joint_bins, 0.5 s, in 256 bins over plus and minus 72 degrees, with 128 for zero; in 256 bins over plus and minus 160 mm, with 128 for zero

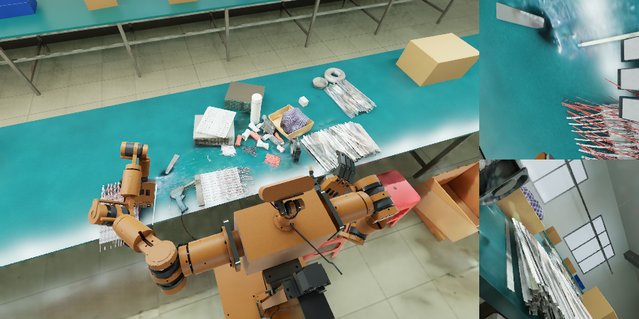R joints 95 -79 -133 -71 -123 121 143, 331 -435 144, 94 -1 -35, 1 100 -1, 114, tips -129 -30 147, -227 -162 111, -203 -195 109, -176 -221 95. L joints -154 -55 -44 66 -40 -131 1, 559 569 128, 96 2 -27, -24 -42 -87, 93, tips -132 47 138, -184 151 123, -159 180 121, -132 206 111. Camera -209 223 1281, 53 -17 -83, -30 -95 1

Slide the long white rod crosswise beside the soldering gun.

128 128 128 128 128 128 128 255 128 128 128 128 128 128 128 128 128 128 128 128 129 128 128 128 128 129 128 193 128 128 128 128 128 128 128 128 128 128 128 128
